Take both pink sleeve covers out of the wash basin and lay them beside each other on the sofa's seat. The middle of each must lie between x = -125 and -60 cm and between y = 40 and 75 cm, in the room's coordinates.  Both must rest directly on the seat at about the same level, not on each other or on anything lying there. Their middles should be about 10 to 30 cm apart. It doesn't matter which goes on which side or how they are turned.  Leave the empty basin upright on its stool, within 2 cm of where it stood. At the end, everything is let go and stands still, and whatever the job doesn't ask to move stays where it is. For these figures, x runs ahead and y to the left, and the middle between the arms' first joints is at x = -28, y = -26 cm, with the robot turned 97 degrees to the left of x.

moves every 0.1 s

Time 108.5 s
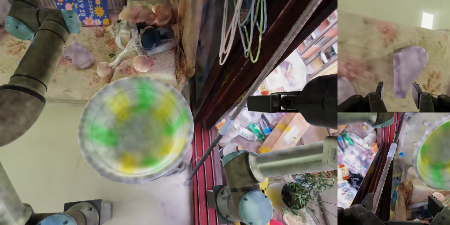C567 R555579289496589546400501490088 L344666406454589507411455494049

hold
hold
hold
hold
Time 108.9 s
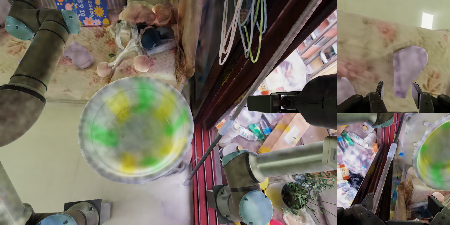C567 R555579289496589546400501490088 L344666406454589507411455494049

hold
hold
hold
hold
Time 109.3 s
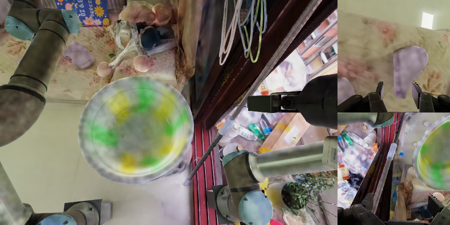C567 R555579289496589546400501490088 L344666406454589507411455494049

done
